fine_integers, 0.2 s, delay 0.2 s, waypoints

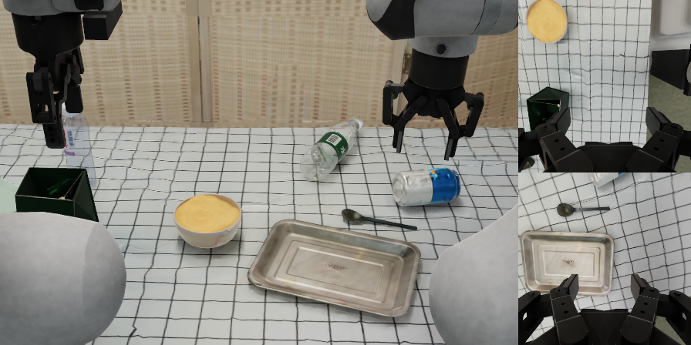R 427 -226 232, 1 1 -100, -29 -96 -2, 60. L 329 258 319, 1 1 -100, -100 0 -1, 85. Camera -391 10 703, 85 0 -53, 1 -100 0
42727,-22645,23213,-30930,4519,-139,6027,32947,25840,31875,-22153,22062,10,8493

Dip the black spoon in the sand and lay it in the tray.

46420,-22447,19776,-31348,-1870,7,5204,32947,25840,31874,-22153,22062,11,8493
